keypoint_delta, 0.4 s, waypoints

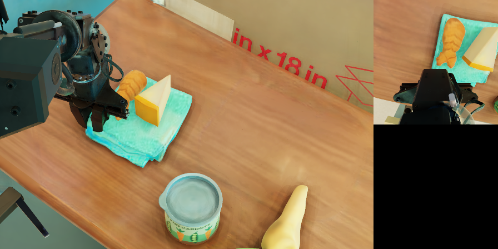R -119 582 404, -1 100 0, 94 1 -34, 9. Camera 606, 0 83 56, 100 0 0

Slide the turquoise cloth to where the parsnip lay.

R480500511508500496492500500
